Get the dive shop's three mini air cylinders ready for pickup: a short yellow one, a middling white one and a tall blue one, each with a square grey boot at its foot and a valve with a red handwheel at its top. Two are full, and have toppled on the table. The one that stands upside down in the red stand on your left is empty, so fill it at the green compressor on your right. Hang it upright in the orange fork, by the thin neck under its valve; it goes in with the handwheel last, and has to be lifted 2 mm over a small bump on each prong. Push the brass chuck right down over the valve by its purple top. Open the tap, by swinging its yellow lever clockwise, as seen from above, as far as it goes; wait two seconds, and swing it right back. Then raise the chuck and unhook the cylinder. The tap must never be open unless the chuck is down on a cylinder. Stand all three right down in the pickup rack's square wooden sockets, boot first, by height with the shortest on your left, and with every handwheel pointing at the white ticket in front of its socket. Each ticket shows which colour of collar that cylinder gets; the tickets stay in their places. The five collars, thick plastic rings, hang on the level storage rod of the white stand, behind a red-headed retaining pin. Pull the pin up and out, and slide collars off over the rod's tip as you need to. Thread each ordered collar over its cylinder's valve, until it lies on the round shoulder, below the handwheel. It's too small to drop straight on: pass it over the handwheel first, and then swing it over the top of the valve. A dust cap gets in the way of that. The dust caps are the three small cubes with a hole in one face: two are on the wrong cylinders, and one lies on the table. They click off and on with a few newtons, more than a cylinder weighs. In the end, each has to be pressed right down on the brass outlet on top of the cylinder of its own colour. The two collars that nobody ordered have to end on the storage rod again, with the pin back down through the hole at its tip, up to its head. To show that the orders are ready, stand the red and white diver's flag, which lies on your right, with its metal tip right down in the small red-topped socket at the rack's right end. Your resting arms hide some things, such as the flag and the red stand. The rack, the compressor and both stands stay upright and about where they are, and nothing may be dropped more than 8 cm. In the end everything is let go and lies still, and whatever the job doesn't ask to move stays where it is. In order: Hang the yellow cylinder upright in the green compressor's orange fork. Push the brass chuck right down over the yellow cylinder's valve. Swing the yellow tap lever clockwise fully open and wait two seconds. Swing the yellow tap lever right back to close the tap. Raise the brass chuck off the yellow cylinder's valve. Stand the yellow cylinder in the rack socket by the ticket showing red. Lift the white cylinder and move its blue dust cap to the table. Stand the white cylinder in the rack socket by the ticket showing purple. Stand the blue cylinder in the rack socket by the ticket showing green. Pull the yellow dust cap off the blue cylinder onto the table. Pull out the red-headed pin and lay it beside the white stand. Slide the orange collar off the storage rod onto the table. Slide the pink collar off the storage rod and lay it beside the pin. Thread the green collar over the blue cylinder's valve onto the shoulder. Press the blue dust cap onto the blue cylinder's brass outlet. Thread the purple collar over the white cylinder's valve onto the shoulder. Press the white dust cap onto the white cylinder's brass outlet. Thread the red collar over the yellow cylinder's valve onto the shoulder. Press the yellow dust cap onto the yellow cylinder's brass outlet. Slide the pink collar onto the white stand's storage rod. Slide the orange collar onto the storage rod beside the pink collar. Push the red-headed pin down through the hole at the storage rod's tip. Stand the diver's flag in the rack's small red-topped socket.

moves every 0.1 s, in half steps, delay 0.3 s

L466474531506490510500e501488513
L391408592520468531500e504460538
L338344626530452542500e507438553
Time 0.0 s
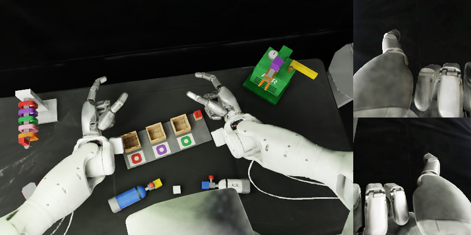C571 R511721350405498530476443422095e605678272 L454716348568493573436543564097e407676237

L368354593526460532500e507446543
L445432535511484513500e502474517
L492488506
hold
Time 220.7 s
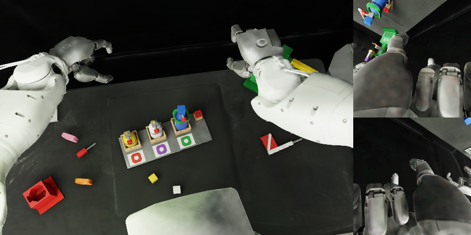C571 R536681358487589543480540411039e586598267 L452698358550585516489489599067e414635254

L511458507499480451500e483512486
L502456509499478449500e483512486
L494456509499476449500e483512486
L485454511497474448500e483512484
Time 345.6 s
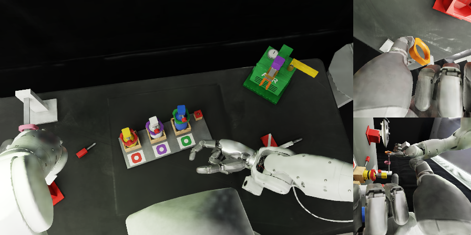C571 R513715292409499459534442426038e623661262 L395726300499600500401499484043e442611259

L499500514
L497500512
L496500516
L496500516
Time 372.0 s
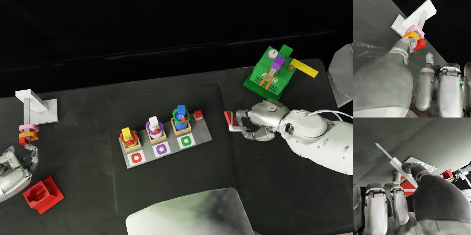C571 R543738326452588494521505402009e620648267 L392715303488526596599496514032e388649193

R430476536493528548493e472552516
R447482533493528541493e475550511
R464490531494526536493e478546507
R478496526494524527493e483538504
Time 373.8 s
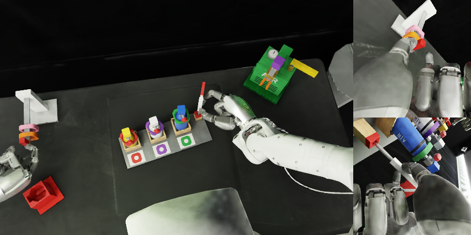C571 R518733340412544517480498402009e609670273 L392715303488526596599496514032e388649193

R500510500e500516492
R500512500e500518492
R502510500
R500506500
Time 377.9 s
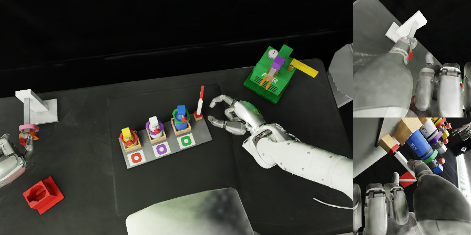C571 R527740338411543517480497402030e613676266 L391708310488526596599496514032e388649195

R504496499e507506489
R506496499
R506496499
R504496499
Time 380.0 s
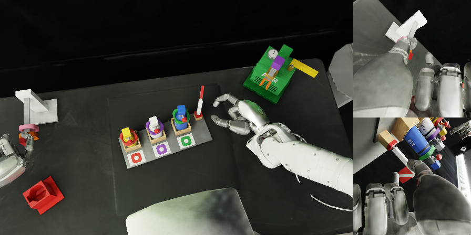C571 R529737338411543517480497402030e616675264 L391708310488526596599496514032e388649195

done
